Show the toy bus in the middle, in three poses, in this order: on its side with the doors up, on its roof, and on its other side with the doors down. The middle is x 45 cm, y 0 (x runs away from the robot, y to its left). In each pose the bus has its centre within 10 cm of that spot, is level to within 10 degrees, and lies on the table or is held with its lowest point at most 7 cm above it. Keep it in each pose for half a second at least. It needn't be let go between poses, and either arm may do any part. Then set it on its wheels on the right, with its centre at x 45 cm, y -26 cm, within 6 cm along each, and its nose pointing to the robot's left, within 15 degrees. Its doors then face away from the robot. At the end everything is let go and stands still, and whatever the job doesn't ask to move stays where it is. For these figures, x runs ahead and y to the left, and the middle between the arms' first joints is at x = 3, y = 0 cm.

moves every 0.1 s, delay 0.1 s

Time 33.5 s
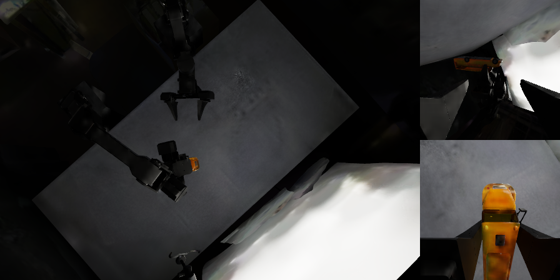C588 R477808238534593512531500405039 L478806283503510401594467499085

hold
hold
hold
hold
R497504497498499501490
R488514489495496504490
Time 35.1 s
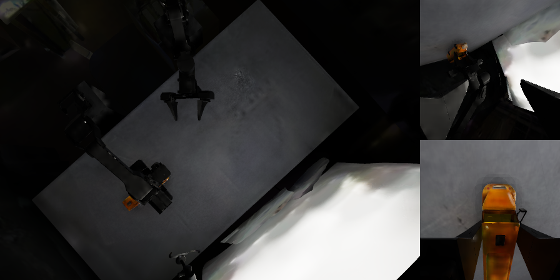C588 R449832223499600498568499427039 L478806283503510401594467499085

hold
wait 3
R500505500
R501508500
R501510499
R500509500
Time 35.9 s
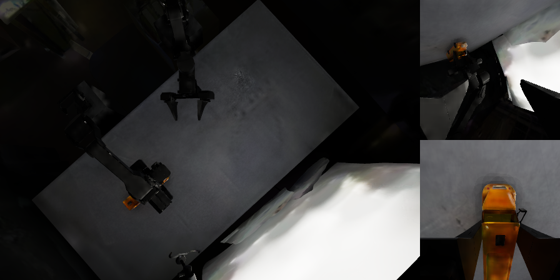C588 R449833223500600498569498427039 L478806283503510401594467499085

R500507500
R500505500
R500503500500501501540
R500502500500500501540
R500501500500500500540
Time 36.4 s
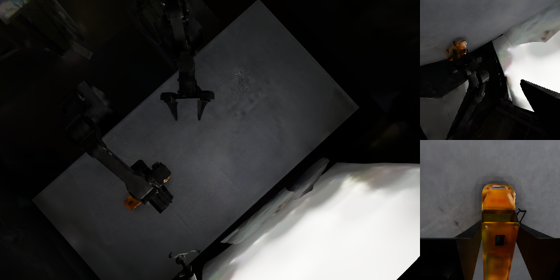C588 R450835223500600497568498427051 L478806283503510401594467499085

R500499501500500500525
R499484500
R499470500
R499462501
R499463501
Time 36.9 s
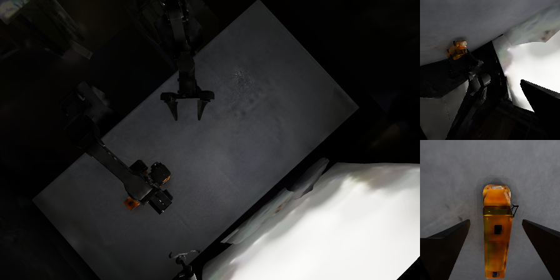C588 R450828223500600497568498427085 L478806283503510401594467499085

R500479500
R499493500
hold
hold
hold
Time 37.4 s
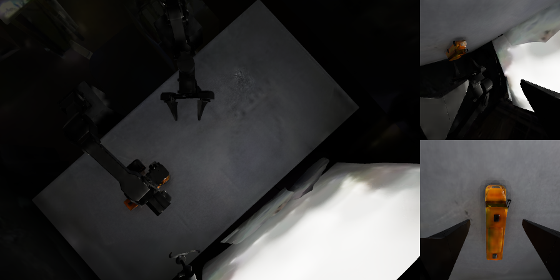C588 R449821223500600497568498427085 L478806283503510401594467499085

hold
hold
hold
hold
hold
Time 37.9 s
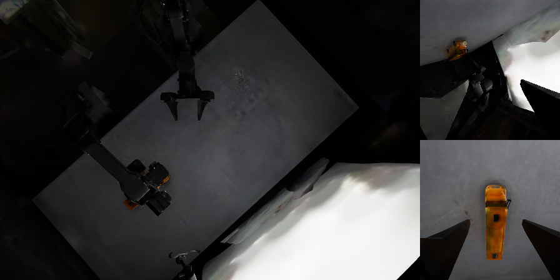C588 R449821223500600497568498427085 L478806283503510401594467499085

hold
hold
hold
hold
hold
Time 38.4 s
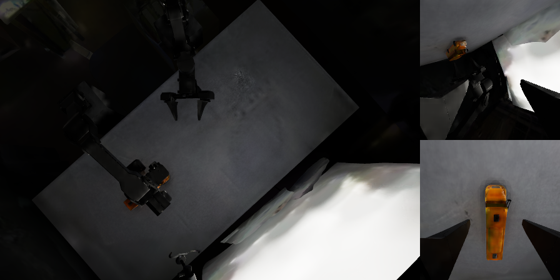C588 R449821223500600497568498427085 L478806283503510401594467499085

hold
hold
hold
hold
hold
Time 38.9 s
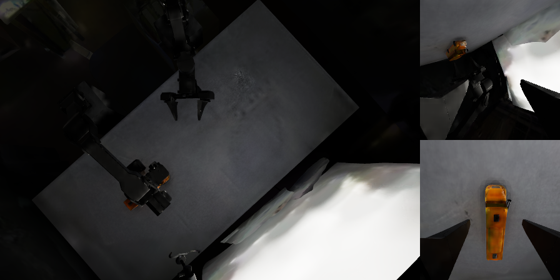C588 R449821223500600497568498427085 L478806283503510401594467499085

done
